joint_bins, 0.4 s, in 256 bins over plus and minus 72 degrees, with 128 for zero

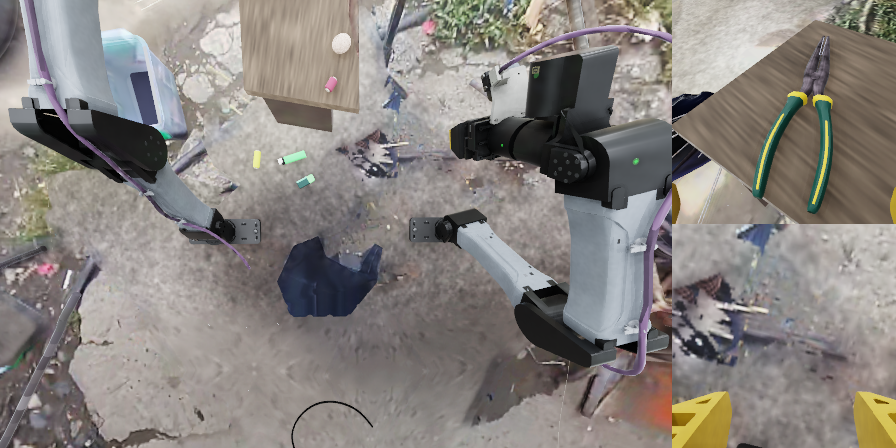R joints 14 59 73 -79 0 0, 200 -261 245, 41 10 -91, 24 -97 1, 52. L joints -2 119 126 -45 42 37, 535 184 328, 58 -68 -45, -80 -57 -17, 88. Camera 47 -6 725, -4 0 -100, -1 -100 0

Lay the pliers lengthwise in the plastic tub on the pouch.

128 128 128 128 128 128 145 121 144 141 129 125 123 242
